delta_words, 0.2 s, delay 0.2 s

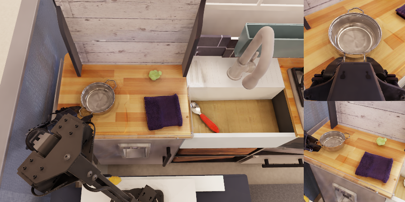R -165 672 250, 44 65 61, 82 -2 -57, 35. Camera 838, 4 91 40, 100 -5 0

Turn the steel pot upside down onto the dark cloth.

R right 1 down 1 away 2 tipaway 0 close 35
